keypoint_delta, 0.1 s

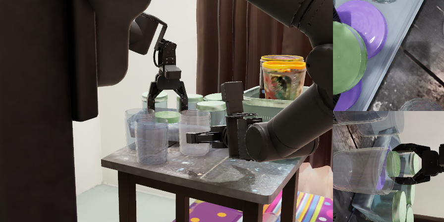R 114 323 1096, -30 26 92, 95 0 31, 108. L 3 354 1375, 1 100 1, -98 1 -18, 89. Camera 405, 0 23 97, 100 0 0

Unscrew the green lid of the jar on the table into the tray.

R500500500496499498504499501 L500509500519500504482500497
